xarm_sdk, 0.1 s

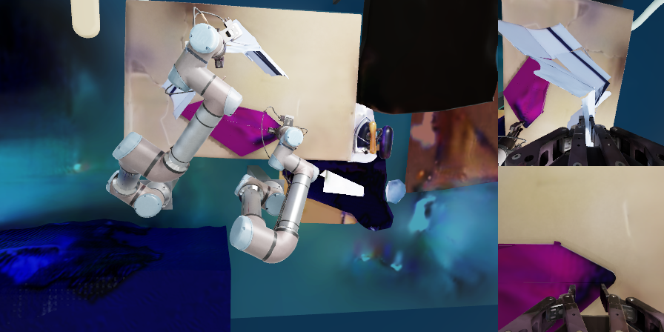R 347 -325 339, 2 4 -100, -20 -98 -4, 42. L 655 -26 737, 9 -18 -98, 99 10 7, 9. Camera 419 1 1956, -15 -11 -98, 2 -99 11
right.set_servo_cartesian([346.6, -325.0, 339.2, -177.6, -0.8, -11.7])
right.set_gripper_position(412)
left.set_servo_cartesian([655.3, -25.8, 736.9, 176.0, 11.0, 94.9])
left.set_gripper_position(87)

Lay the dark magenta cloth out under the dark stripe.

right.set_servo_cartesian([321.8, -373.7, 335.2, -180.1, 0.1, -14.7])
right.set_gripper_position(410)
left.set_servo_cartesian([655.6, -25.7, 736.7, 176.0, 11.0, 94.8])
left.set_gripper_position(1)
